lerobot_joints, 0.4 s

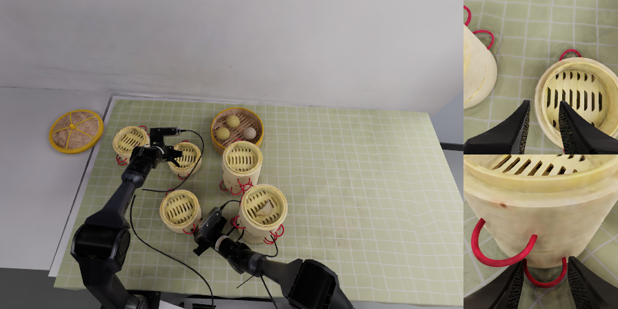R joints 61 119 -56 17 -24 -12, 252 136 28, 47 67 -57, 82 -57 0, 41. L joints -5 110 -84 4 35 -10, 496 277 106, 52 1 -85, 5 -100 2, 28. Camera 76 19 926, 46 2 -89, 7 -100 1
{"right_j1.pos": 61.4, "right_j2.pos": 119.2, "right_j3.pos": -55.8, "right_j4.pos": 17.4, "right_j5.pos": -24.0, "right_j6.pos": -12.0, "right_grip.pos": 42, "left_j1.pos": -5.0, "left_j2.pos": 110.3, "left_j3.pos": -83.8, "left_j4.pos": 4.2, "left_j5.pos": 35.1, "left_j6.pos": -9.9, "left_grip.pos": 28}

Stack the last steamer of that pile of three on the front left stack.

{"right_j1.pos": 61.4, "right_j2.pos": 119.2, "right_j3.pos": -55.8, "right_j4.pos": 17.4, "right_j5.pos": -24.0, "right_j6.pos": -12.0, "right_grip.pos": 0, "left_j1.pos": -5.0, "left_j2.pos": 112.7, "left_j3.pos": -83.9, "left_j4.pos": 7.4, "left_j5.pos": 33.0, "left_j6.pos": -14.1, "left_grip.pos": 29}
